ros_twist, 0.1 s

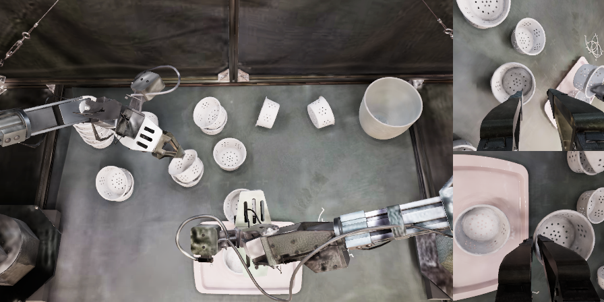R 44 -14 93, 38 18 -91, 92 2 39, 2. L 185 123 131, 0 -65 -76, -52 -65 55, 28. Camera -172 11 955, 40 1 -92, 0 -100 -1

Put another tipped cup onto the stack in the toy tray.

right_twist: {linear: {x: -0.004, y: 0.000, z: -0.003}, angular: {x: 0.00, y: 0.00, z: 0.00}}
right_gripper: {position: 0.000}
left_twist: {linear: {x: -0.001, y: -0.003, z: -0.005}, angular: {x: 0.00, y: 0.00, z: 0.00}}
left_gripper: {position: 0.028}
